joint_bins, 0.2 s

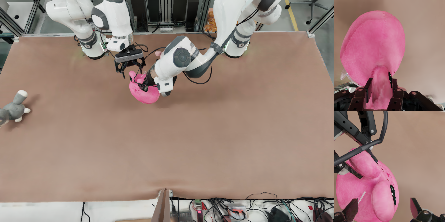R joints 8 -18 38 -142 -10 147 35, 387 -164 286, 40 5 -91, 34 -93 10, 83. L joints -35 29 -17 -87 -26 129 -102, 438 -108 289, -17 -54 -82, 93 -35 4, 32. Camera 869 28 1056, -34 -1 -94, 0 100 -1

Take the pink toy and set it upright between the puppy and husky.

127 128 129 129 126 127 130 133 128 128 128 128 128 128 128 0
